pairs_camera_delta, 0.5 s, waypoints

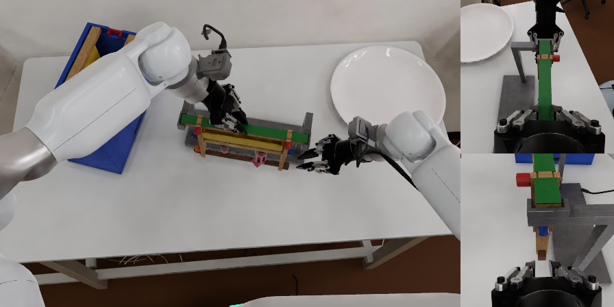R 171 23 1077, -61 20 77, 20 -90 39, 24. L 32 -55 970, 49 43 76, -18 90 -40, 22. Camera 1081, 0 -40 -91

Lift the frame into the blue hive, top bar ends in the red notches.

R: position x=+10 y=+0 z=-4 rotation rx=+0.0 ry=+1.3 rz=+3.2 grip=-1 | L: position x=-4 y=-3 z=-23 rotation rx=+0.0 ry=-0.3 rz=-0.5 grip=-22
